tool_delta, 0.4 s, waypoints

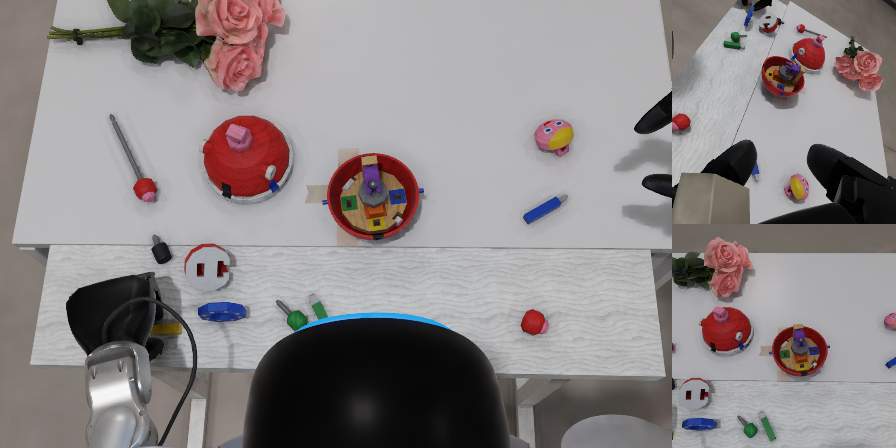R 247 642 304, -83 55 12, -16 -43 89, 37, tips -11 54 128, -15 99 125, -48 36 55. L -258 835 191, 14 99 2, -8 -1 100, 19, tips 17 72 123, 17 97 128, 51 47 52. Camera 845, -6 93 35, 100 6 0

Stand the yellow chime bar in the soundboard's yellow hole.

R500500500500499499506t500501500i500500500 L501500502500500500481t499505499i499496499
